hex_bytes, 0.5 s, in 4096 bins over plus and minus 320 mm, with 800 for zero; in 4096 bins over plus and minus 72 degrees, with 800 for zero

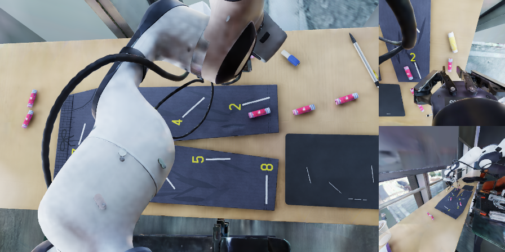R -10 808 321, 2 100 7, -7 -7 100, 36. Camera 850, -17 97 18, 99 17 0

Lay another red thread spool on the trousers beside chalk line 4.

7FF7FF802800800800933
